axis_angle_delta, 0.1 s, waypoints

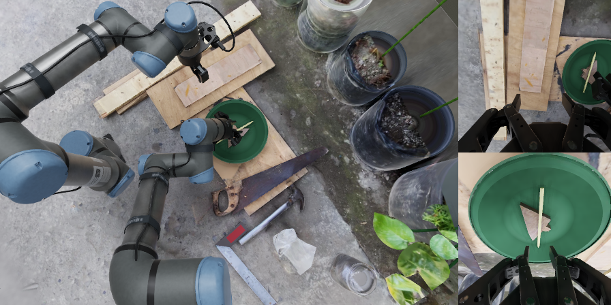R 509 103 101, 50 0 -87, 0 100 -1, 40. L 468 320 234, 0 1 -100, 15 -99 -1, 77. Camera 339 -129 1202, 9 15 -99, 86 -52 0

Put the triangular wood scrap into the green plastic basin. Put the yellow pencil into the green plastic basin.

right position: -2.0 -5.2 6.2; rotation: 0.84 -0.53 0.08 0.4
left position: 0.0 0.0 0.0; rotation: -0.13 -0.10 -0.99 0.4
